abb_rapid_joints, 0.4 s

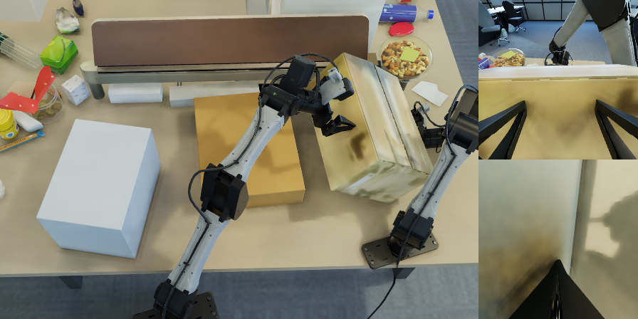R joints -49 131 79 -87 -59 -63, 286 -418 56, 39 86 -34, 1 -37 -93, 0. L joints -50 145 154 -47 44 27, 311 -242 249, -17 -88 -44, -98 18 1, 98. Camera -350 255 1276, 50 -16 -85, -30 -95 0
T_ROB_R: MoveAbsJ [-48.6,130.8,79.1,-87.2,-59.0,-62.6], vmax, fine, tool0;
T_ROB_R: g_MoveTo 0.0;
T_ROB_L: MoveAbsJ [-50.1,145.0,154.0,-46.9,44.1,27.3], vmax, fine, tool0;
T_ROB_L: g_MoveTo 98.2;

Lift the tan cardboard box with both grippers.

T_ROB_R: MoveAbsJ [-37.5,125.6,72.2,-85.3,-74.1,-53.1], vmax, fine, tool0;
T_ROB_L: MoveAbsJ [-48.9,138.0,136.7,-43.2,50.0,33.5], vmax, fine, tool0;
